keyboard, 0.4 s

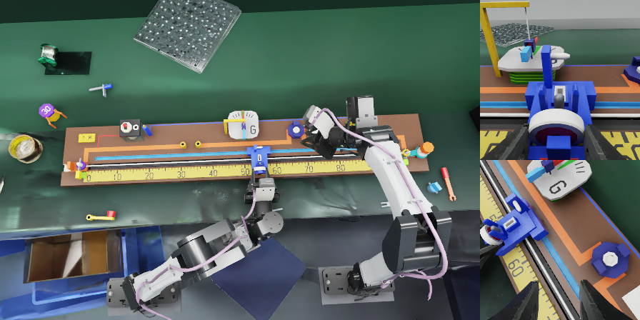R 187 922 324, -63 74 24, 49 14 86, 27. L 58 1020 246, -5 8 100, 100 2 5, 35. Camera 1084, 0 96 27, 100 0 0

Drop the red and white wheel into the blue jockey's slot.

L> a1 f1 w2 k2 x35
